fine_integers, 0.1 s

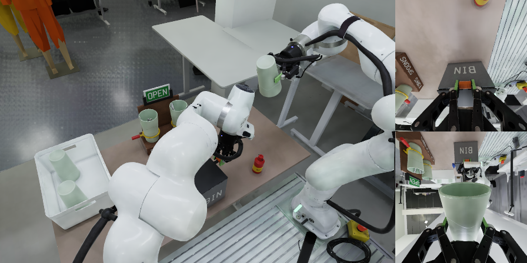R 353 -319 463, -9 95 -30, -100 -8 4, 77. L 298 -82 160, -1 24 -97, -100 -5 0, 31. Camera -182 337 982, 59 -38 -72, -54 -84 1
35304,-31901,46287,-14891,14065,11334,7705,29812,-8241,15975,-21419,20455,2686,3122

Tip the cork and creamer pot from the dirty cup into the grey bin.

35304,-31902,46289,-14891,14065,11333,3698,30140,-7748,15583,-21454,20346,2790,17
